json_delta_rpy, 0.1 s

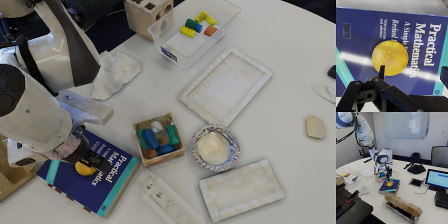R 578 -185 115, 3 1 -100, 96 28 3, 82. Camera 825 -151 684, -30 33 -89, 74 67 0

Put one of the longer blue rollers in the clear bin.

{"arm": {"position": {"x": 13.6, "y": 23.5, "z": 0.9}, "rotation": {"roll": -0.3, "pitch": 1.5, "yaw": -5.1}}}
